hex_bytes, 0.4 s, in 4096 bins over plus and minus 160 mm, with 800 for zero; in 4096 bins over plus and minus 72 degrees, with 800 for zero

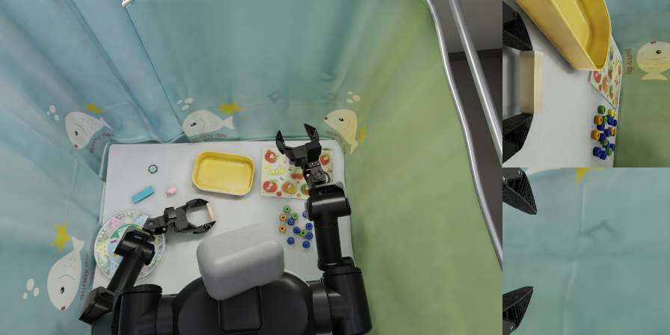R 129 1077 555, -26 24 94, 96 1 27, 92. L -180 1304 283, 87 38 32, 34 -1 -94, 78. Camera 1325, -2 94 34, 100 2 0

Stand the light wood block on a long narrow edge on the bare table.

80080080080080080000078B7E07FC80080080044C
